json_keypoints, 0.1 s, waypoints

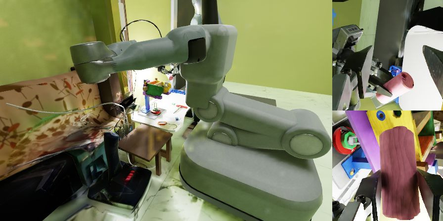R 312 -209 261, 28 81 -51, 25 45 85, 34. L 233 -101 334, -33 -83 -45, -14 51 -85, 49. Camera -223 800 567, 44 -77 -46, -87 -49 -1
{"right": {"points": [278.5, -306.3, 322.3, 305.1, -221.1, 237.6, 318.7, -196.7, 283.5]}, "left": {"points": [273.4, -1.1, 388.0, 228.6, -83.0, 305.1, 238.4, -118.5, 363.7]}}

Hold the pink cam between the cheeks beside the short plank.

{"right": {"points": [277.6, -305.6, 322.6, 308.5, -212.6, 252.7, 313.6, -203.6, 269.8]}, "left": {"points": [282.7, -20.9, 399.7, 249.5, -95.4, 305.4, 243.1, -132.9, 361.7]}}
